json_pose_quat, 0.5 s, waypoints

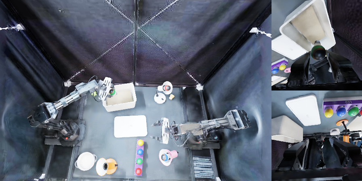R -18 -125 224, 7 65 -76, -99 10 -1, 61. L 243 152 247, 23 -32 -92, 92 -25 31, 39. Camera -219 6 1230, 44 -1 -90, 2 -100 3
{"right": {"position": [-0.018, -0.125, 0.224], "rotation": [0.259, -0.630, 0.695, 0.230], "gripper": 0.061}, "left": {"position": [0.243, 0.152, 0.247], "rotation": [0.199, 0.791, 0.579, -0.001], "gripper": 0.039}}

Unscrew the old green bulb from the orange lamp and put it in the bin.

{"right": {"rotation": [0.258, -0.631, 0.695, 0.229], "gripper": 0.062}, "left": {"position": [0.242, 0.158, 0.183], "rotation": [0.193, 0.789, 0.583, -0.002], "gripper": 0.000}}
